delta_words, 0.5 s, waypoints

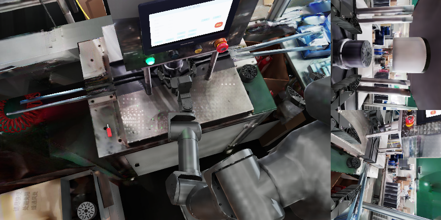R 482 839 463, -50 26 82, 85 -1 53, 105. L 34 935 619, -20 0 98, 98 0 20, 105. Camera 1423, 0 93 38, 100 0 0

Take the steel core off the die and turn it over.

L left 3 away 11 tipaway 0 close 45
